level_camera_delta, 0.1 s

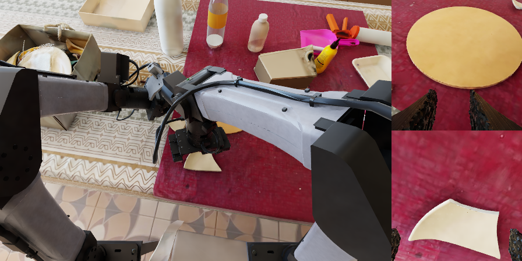R 12 514 192, -1 100 -9, 97 3 25, 92. L -48 492 347, 85 47 26, 30 -2 -95, 30. Camera 551, 1 89 46, 100 -1 0

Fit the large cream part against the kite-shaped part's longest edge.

R500515496501500501502 L500500500500500500501
